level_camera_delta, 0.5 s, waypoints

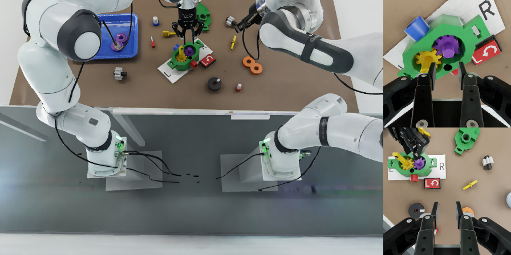R 198 738 646, -29 91 31, 75 2 66, 30. L -1 884 695, 4 96 -28, 100 -2 9, 34. Camera 1001, 1 95 31, 100 -1 0

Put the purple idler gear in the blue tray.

R500500500500500500501 L502510506503498502499
